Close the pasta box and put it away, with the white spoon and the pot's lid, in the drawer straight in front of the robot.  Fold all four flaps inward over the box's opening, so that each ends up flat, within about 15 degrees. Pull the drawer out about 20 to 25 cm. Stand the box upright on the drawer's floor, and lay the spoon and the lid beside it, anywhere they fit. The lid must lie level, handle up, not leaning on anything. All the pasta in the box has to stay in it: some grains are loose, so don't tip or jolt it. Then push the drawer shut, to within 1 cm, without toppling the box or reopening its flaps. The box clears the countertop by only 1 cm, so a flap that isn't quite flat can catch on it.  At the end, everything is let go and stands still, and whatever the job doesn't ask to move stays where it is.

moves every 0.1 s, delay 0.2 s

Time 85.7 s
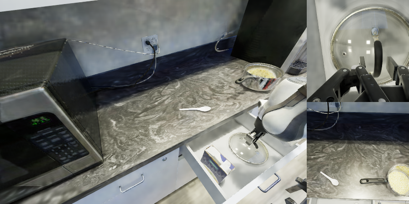C542 R605647328500600500409500459039e616483277

R501498498
R500498497
R500498497
R500498497
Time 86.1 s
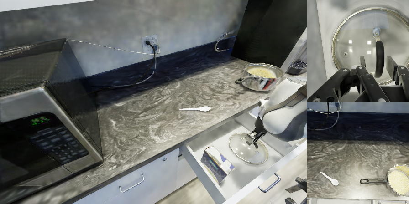C542 R605647329500600501409500458039e616482276

R500498497
R500486497
R500474497
R499453498
R498434496499499500500
R490420496499496500500
R482413496498494500500
R471418498498489500500
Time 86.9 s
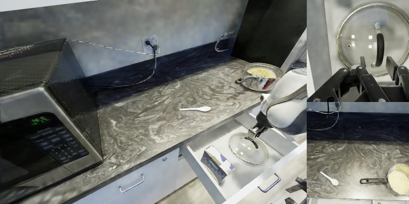C542 R605635332500600502410501456039e619477269

R464425502499485500500
R461443508499483499500
R462459512499482498500
R466473514499483497500
